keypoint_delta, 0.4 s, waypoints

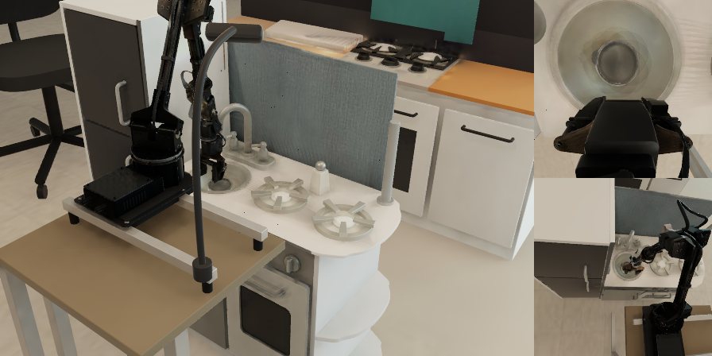R -141 701 1229, -1 100 -2, 78 -1 -63, 46. Camera 732, 0 50 87, 100 0 0

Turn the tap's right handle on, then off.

R538454508523499510483501505
